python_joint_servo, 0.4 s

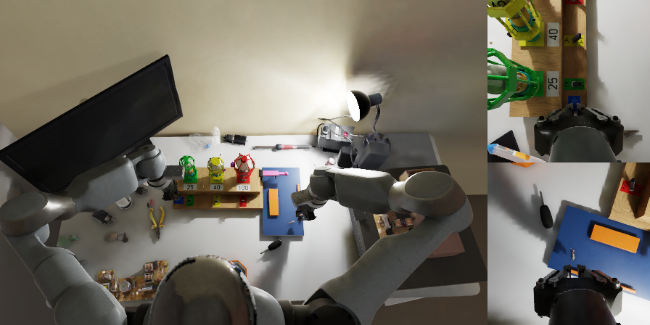R joints -139 -44 59 101 31 -11 -37, 375 -274 44, -4 14 -99, 96 28 0, 13. L joints -5 -42 68 -90 -17 39 56, 459 167 47, 0 -17 -99, -100 3 0, 8. Camera -20 -39 1305, 44 -3 -90, -2 -100 2
right.servo_j([-2.419, -0.763, 1.024, 1.767, 0.542, -0.196, -0.647])
right.gripper.move(0.013)
left.servo_j([-0.086, -0.740, 1.182, -1.574, -0.302, 0.680, 0.976])
left.gripper.move(0.008)

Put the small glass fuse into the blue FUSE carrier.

right.servo_j([-2.447, -0.779, 1.034, 1.765, 0.545, -0.205, -0.627])
left.gripper.move(0.000)
